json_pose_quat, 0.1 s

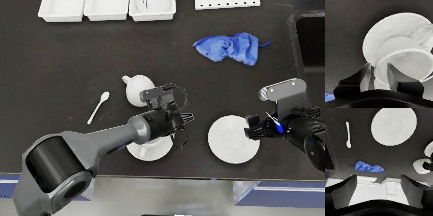R 309 -191 207, 60 21 -77, -34 94 -1, 86. L 328 70 68, 31 16 -94, -30 95 6, 29. Camera 13 -7 853, 43 9 -90, 6 -100 -7
{"right": {"position": [0.309, -0.191, 0.207], "rotation": [0.336, -0.163, 0.926, 0.056], "gripper": 0.086}, "left": {"position": [0.328, 0.070, 0.068], "rotation": [0.166, -0.147, 0.973, 0.057], "gripper": 0.029}}

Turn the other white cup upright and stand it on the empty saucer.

{"left": {"position": [0.329, 0.070, 0.081], "rotation": [0.165, -0.151, 0.973, 0.060], "gripper": 0.034}}
